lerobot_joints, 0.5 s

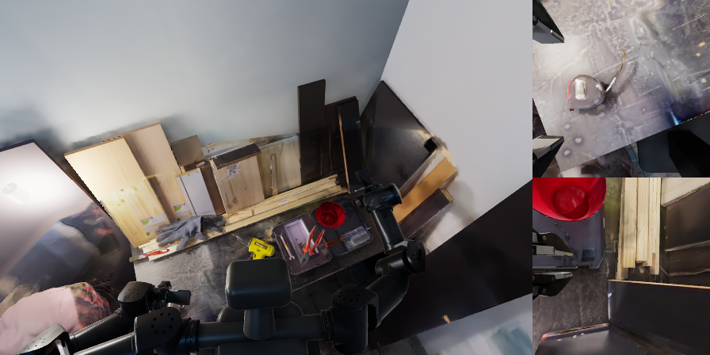R joints -42 -48 34 -68 -24 64 36, 543 -460 99, 36 14 -92, 33 -94 -2, 21. L joints -73 107 -124 -148 -18 39 -51, 162 375 93, 1 0 -100, -100 10 -1, 107. Camera -89 -27 1395, 52 -2 -85, -6 -100 -2
{"right_j1.pos": -42.1, "right_j2.pos": -47.7, "right_j3.pos": 33.7, "right_j4.pos": -68.0, "right_j5.pos": -23.9, "right_j6.pos": 63.7, "right_j7.pos": 36.3, "right_grip.pos": 20, "left_j1.pos": -72.5, "left_j2.pos": 107.2, "left_j3.pos": -123.6, "left_j4.pos": -147.5, "left_j5.pos": -18.1, "left_j6.pos": 38.6, "left_j7.pos": -50.8, "left_grip.pos": 100}

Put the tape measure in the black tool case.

{"right_j1.pos": -42.1, "right_j2.pos": -47.7, "right_j3.pos": 33.7, "right_j4.pos": -68.0, "right_j5.pos": -23.9, "right_j6.pos": 63.7, "right_j7.pos": 36.3, "right_grip.pos": 19, "left_j1.pos": -73.9, "left_j2.pos": 95.3, "left_j3.pos": -132.0, "left_j4.pos": -139.5, "left_j5.pos": -7.9, "left_j6.pos": 45.0, "left_j7.pos": -36.9, "left_grip.pos": 100}
